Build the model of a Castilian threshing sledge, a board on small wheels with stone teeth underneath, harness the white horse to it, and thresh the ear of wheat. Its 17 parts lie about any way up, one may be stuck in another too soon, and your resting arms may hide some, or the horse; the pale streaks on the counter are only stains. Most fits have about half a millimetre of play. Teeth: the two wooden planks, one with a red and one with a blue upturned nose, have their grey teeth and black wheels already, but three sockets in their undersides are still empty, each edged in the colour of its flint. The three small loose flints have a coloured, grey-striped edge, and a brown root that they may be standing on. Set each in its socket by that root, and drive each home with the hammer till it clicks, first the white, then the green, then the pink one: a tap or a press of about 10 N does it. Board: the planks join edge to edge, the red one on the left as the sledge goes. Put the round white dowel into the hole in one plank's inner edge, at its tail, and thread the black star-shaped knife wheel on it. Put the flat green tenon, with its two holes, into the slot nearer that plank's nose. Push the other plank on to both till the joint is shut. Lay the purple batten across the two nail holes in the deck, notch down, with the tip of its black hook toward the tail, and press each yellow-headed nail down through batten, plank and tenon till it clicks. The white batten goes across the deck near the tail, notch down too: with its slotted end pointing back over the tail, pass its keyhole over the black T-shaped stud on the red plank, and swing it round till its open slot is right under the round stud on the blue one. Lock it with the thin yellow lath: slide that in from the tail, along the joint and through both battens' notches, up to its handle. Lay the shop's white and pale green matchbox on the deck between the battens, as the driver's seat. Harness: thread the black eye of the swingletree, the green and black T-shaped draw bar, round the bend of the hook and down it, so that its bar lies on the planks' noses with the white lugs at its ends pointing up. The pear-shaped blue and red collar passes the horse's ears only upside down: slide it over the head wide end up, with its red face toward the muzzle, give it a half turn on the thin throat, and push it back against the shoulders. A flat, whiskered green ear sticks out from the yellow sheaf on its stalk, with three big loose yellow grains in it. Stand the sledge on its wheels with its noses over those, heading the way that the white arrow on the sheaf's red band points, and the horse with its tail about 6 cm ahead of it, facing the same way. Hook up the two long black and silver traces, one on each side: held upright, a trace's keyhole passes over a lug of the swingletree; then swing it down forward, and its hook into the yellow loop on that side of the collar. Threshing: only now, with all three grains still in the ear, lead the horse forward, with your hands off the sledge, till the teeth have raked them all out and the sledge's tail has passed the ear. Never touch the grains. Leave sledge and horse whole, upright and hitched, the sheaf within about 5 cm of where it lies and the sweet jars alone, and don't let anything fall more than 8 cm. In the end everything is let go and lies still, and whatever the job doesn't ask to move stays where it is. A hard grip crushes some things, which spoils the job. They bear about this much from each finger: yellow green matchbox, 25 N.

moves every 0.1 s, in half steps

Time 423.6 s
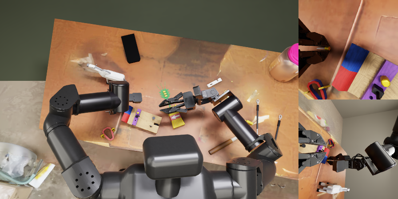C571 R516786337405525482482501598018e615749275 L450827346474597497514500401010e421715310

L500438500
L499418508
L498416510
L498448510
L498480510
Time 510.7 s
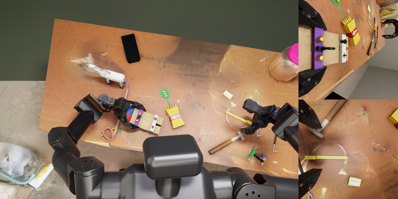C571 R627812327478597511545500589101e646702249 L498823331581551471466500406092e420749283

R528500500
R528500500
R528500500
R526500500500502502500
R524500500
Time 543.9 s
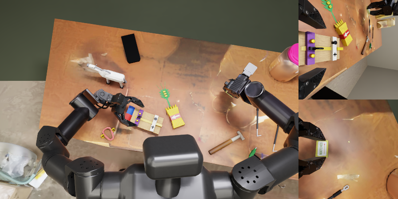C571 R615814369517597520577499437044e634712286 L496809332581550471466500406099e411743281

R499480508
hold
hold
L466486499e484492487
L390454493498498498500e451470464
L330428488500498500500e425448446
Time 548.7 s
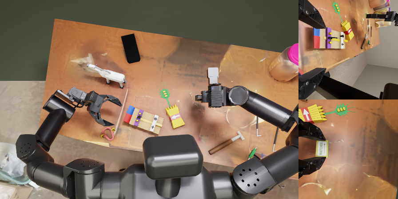C571 R573799355500596527600500500044e634708288 L469797329581550471466500406099e399734272

R467498489500486500500
R473498494500488500500
R475498494500488500500
R473498492500488500500
R467498491500486500500
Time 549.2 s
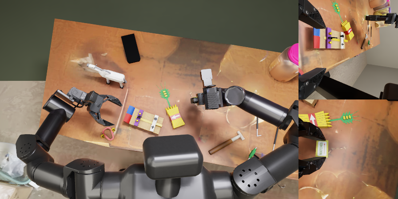C571 R565799352497596526599500512044e632708290 L469797329581550471466500406099e399734272

R467498491500486500500
R467498491502486500500
R475500494502490500500
R475500492500490502500
R471500491500486500500
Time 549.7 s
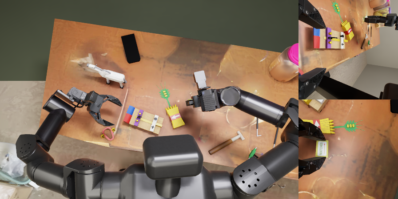C571 R559798350494596526598500522044e630709293 L469797329581550471466500406099e399734272

R469500491500486500500
R467500491500486500500
R469502491500486500500
R473500492500488500500
R475502492502490500500
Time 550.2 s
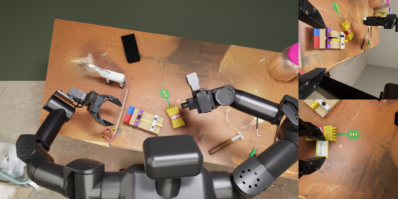C571 R552798348491596525595500533044e627709296 L469797329581550471466500406099e399734272

R471502491502488500500
R467502489500486502500
R467504489500486500500
R471502491500486500500
R475502492500490500500
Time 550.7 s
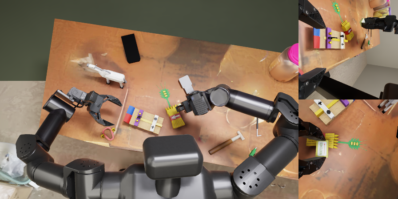C571 R545799345488596524590501543044e624710299 L469797329581550471466500406099e399734272

R477502494500490500500
R473504492500488500500
R471504493502486500500
R469504493500486500500
R469504491500488500500
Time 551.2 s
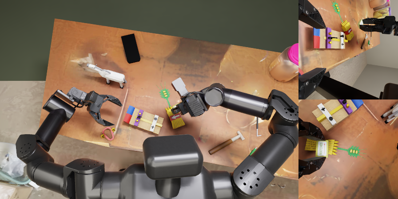C571 R539799343486596523585500552044e621711302 L469797329581550471466500406099e399734272

R475502494500490500500
R475504490500490500500
R473506492500488500500
R471506489500486500500
R471506491502486500500
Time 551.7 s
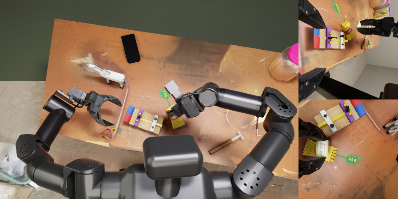C571 R533800340483596521579500561044e617712305 L469797329581550471466500406099e399734272

R469506491502488500500
R475506492500490500500
R475506492500488500500
R473506492500488500500
R469506491500488500500
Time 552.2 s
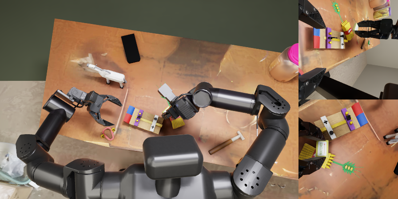C571 R526802338481596519573500569044e612713308 L469797329581550471466500406099e399734272

R471508491500488500500
R471508491500486500500
R475506492500488500500
R475506492500490500500
R473508492500488500500
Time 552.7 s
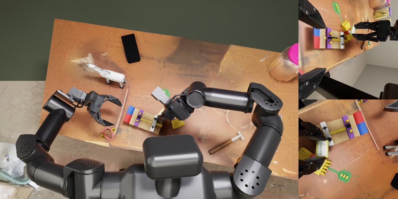C571 R520803336479596517566501575044e608713311 L469797329581550471466500406099e399734272

R471508491500486500500
R471508491502488500500
R471508491502488500500
R473508490500488500500
R475510490500490500500
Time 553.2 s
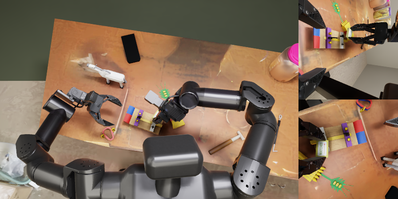C571 R514805333477596515557500582044e602714314 L469797329581550471466500406099e399734272

R473512492500488500500
R471512489498488500500
R473510490500488500500
R475510492500488500500
R477510490500490500500
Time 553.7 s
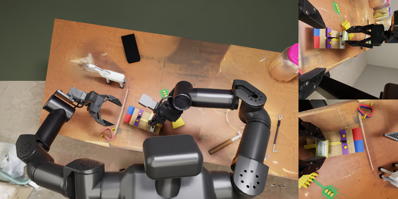C571 R507807331476596512549501587044e596715316 L469797329581550471466500406099e399734272

R483506493500494500500
R485508494500494500500
R484510496500492500500
R485510494500492500500
R487508494
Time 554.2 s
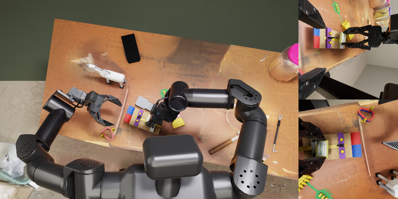C571 R503809330475596511543501590044e592716317 L469797329581550471466500406099e399734272

R487508494500496500500
R487508494500494500500
R489508494
R491506495500496500500
R491506495
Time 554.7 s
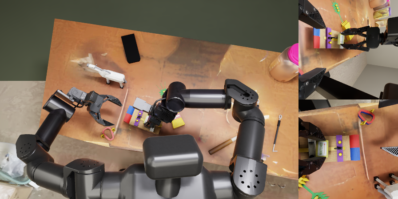C571 R501810329475596511540500592044e590716318 L469797329581550471466500406099e399734272

R491506495500496500500
R490506496
R492506497500496500500
R493506495
R491506495500496500500
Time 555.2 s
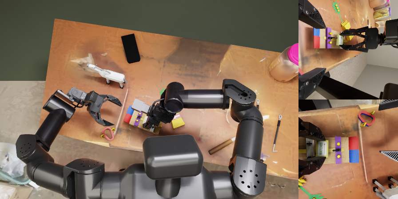C571 R500811328474596510537500593044e588716318 L469797329581550471466500406099e399734272

R490506496
R490506496498496500500
R493508495
R492506497500496500500
R492504497
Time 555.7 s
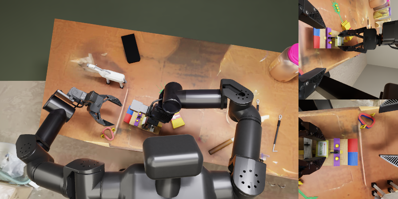C571 R498812327474596509535501594044e587717318 L469797329581550471466500406099e399734272

R494502497
hold
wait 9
R502504500
R502506500
R502508500
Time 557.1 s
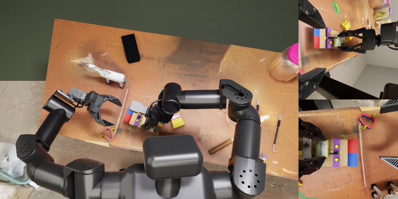C571 R498813327474596509534501594044e586717318 L469797329581550471466500406099e399734272

R502508500
R502506500
R504504501
R504506503
R504508503
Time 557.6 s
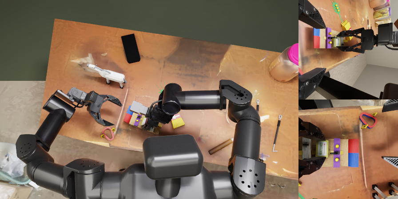C571 R498815327474596509534501594044e586718318 L469797329581550471466500406099e399734272

R504508501
R504506501
R504504503
R502504502
R502504502
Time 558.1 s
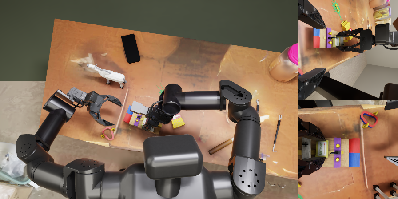C571 R499816327474596509534501594044e586718318 L469797329581550471466500406099e399734272

R502504500
R502504502
R502504502
hold
hold
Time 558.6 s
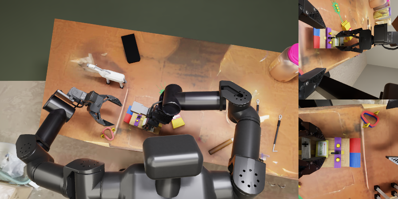C571 R499817327474596508534501594044e586719318 L469797329581550471466500406099e399734272

hold
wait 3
R500500500500500500516
R500500500500500500516
R500500500500500500512
R500500500500500500505
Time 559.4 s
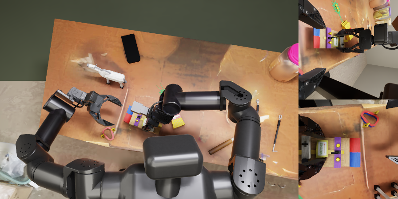C571 R499817327474596508534501594058e586719318 L469797329581550471466500406099e399734272

hold
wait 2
R504478499
R507456497
R504450503
R499456506
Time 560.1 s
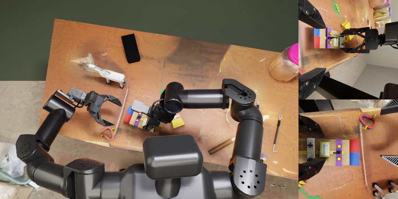C571 R500810327474596508534501594059e588716318 L469797329581550471466500406099e399734272

R499474504
R500488502
R500498500
R500498500
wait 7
R495508505e490500502
R485524520500502498500e471500506
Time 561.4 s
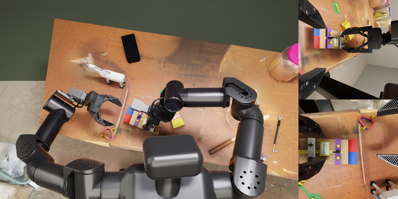C571 R499809328474596508534501594059e588714319 L469797329581550471466500406099e399734272

R484528526e465502507
R492514515e479502503
R499504506
hold
hold
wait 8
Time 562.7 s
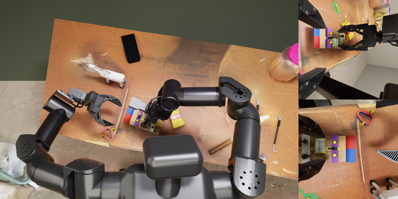C571 R497812331475596509535500594059e584714320 L469797329581550471466500406099e399734272

R496512499500500498540
R494524501500500500540
R496522499500500500534
R500512498498500500516
R498504498500500500506
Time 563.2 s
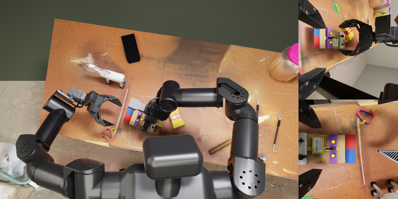C571 R496815331475596509535500594103e583716319 L469797329581550471466500406099e399734272

R498512502
R496522499
R496526499
R496526497
R496518497
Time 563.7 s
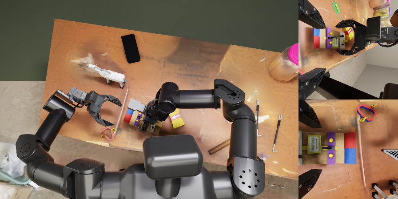C571 R495820332475596509535500594103e581718319 L469797329581550471466500406099e399734272

R496516497
R496516499
R496516499
R498516500
R498514500e495520493
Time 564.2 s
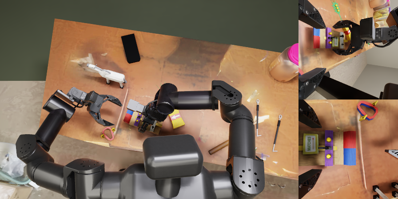C571 R494823332475596509535500594103e579720318 L469797329581550471466500406099e399734272

R498514498e495520493
R497512495
R498510498
R498506498
R498506498
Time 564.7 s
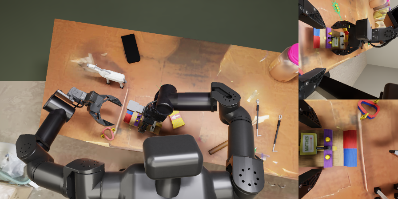C571 R494826332475596509535500594103e579723317 L469797329581550471466500406099e399734272

R498508500
R500508498
R500508498
R500508498
R500506498e497516493
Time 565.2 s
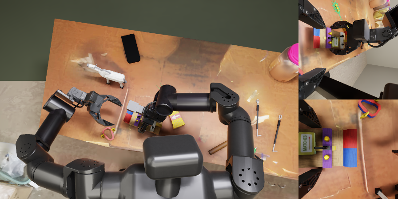C571 R494827332475596510535500594103e578724317 L469797329581550471466500406099e399734272

R500508498e497516491
R499508496
R502508500
R500508500
R498508500
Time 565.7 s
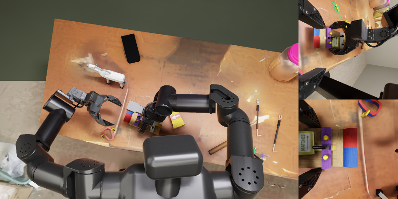C571 R493829332475596509535500594103e578726316 L469797329581550471466500406099e399734272

R498506498
R500504498498498500460
R500502498498498500460
R502500500500500498460e501508496
R500500498500500498460e501510496
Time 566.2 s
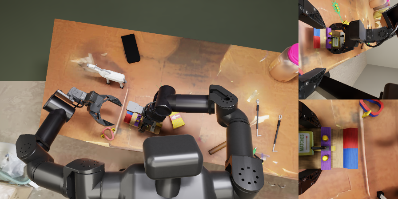C571 R494830332476597509534500594092e577726316 L469797329581550471466500406099e399734272

R498500500500500500460
R500500500500500500460
hold
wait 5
R500470500
R500438500
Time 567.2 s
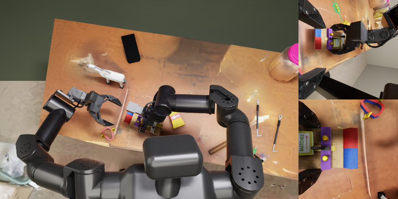C571 R494829331477597508534501594092e577726316 L469797329581550471466500406099e399734272

R493418509
R494416513
R495450509
R495480509
R499496504
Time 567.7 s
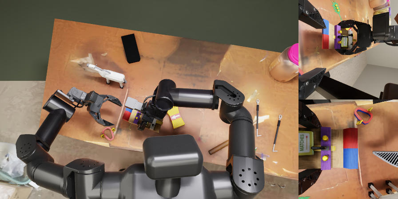C571 R493815332476597508534500594092e580721318 L469797329581550471466500406099e399734272

R500496502
R500496502
R499496504
R497496504
R497496504
R499496504
R499496504
R497496504
R497496504
R499496504
R499496504
R497496504
R497496504
R499496504
R499496504
R497496504
R497496504
R499496504
R499496504
R497496504
R497496504
R499496504
R508498511500496500490
R517500519500492500490
R522500526502492500490
R523498524502492500490
R521498523502492500490
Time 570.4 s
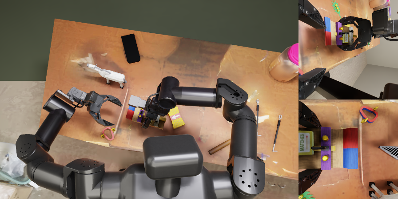C571 R497816335476597506528501596092e582718319 L469797329581550471466500406099e399734272

R520498525502492500490
R515498519
R515496519502496500490
R517498521500492502490
R520498527500492502490
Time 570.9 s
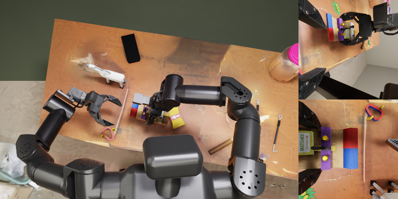C571 R503816339475597504521501598092e585715319 L469797329581550471466500406099e399734272

R522498528502492500490
R522496526502492500490
R522496526502492500490
R517496521502494500490
R515498521502494500490
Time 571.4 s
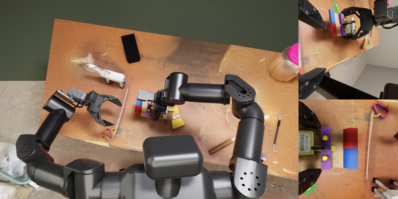C571 R508817344475597503515501599092e588712320 L469797329581550471466500406099e399734272

R517498523502492500490
R522498528502492500490
R524498528502492500490
R524498528500494500490
R522498526500494500490
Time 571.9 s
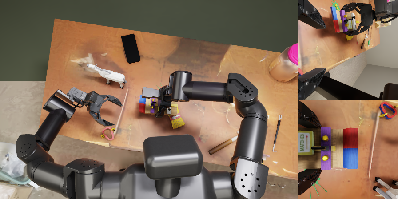C571 R513818349475597500507501600092e590709320 L469797329581550471466500406099e399734272

R517496523502494500490
R517496523502494500490
R518496525502492502490
R524498528502492500490
R526498526502492500490
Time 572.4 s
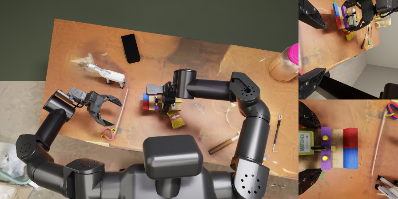C571 R518818353475597499499501600092e592707320 L469797329581550471466500406099e399734272

R522498526502492500490
R524498528500494500490
R517498523500494500490
R519496523502494500490
R519496523502492500490
